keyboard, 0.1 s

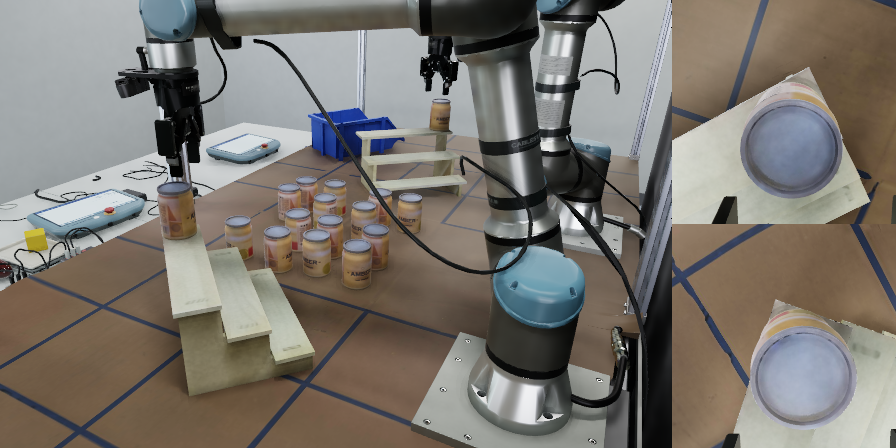R 318 300 1673, 0 100 -1, 54 -1 -84, 75. L -269 297 897, 0 100 0, 14 0 99, 78. Camera 593, 0 41 91, 100 0 0

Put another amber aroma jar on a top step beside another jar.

R> a2 r2 s2 q1 z13 L> d2 r1 w1 e1 z9
